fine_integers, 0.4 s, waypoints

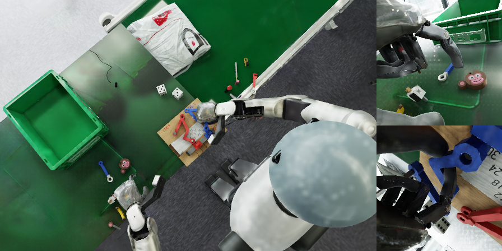R 361 -48 46, 1 -2 -100, 71 70 -1, 12, tips 89 106 103, 39 131 130, 15 103 70, -4 109 76, -20 105 68. L 355 358 148, 16 -17 -97, -99 2 -17, 56, tips 98 -97 96, 41 -161 135, 15 -101 70, -3 -112 70, -17 -107 70. Camera 246 168 1236, 14 -12 -98, -68 -73 -1
36089,-4786,4649,12074,28845,-320,1166,8911,10619,10303,3910,13110,13019,1486,10346,6989,-357,10897,7627,-1962,10466,6832,35472,35793,14812,21696,-22404,3744,5564,9824,-9708,9639,4139,-16113,13509,1523,-10150,6991,-269,-11189,7015,-1706,-10688,7001

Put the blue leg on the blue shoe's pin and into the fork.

36098,-4777,4063,12071,28864,-336,0,8936,10572,10313,3911,13141,13034,1486,10346,6989,-356,10897,7627,-1962,10466,6832,35461,35787,14783,21688,-22414,3740,6007,9806,-9754,9640,4135,-16027,13511,1522,-10146,7003,-268,-11189,7015,-1706,-10688,7001
